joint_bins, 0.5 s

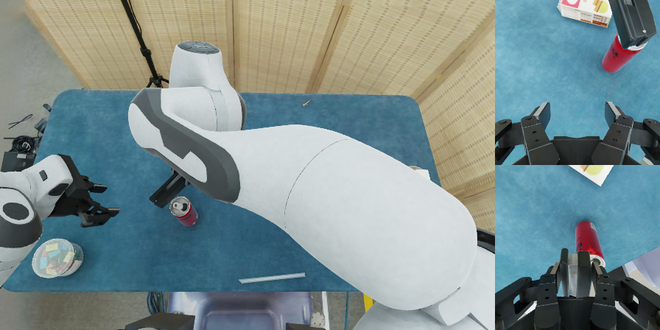R joints 23 23 16 -99 17 112 21, 442 187 219, -34 20 -92, -56 -83 3, 36. L joints 18 -26 10 -161 -29 137 50, 361 363 204, 26 -31 -91, -73 -68 2, 64. Camera 209 17 840, 40 1 -92, 9 -100 2

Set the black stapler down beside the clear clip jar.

138 155 128 137 128 155 149 0 122 141 108 132 116 142 112 193
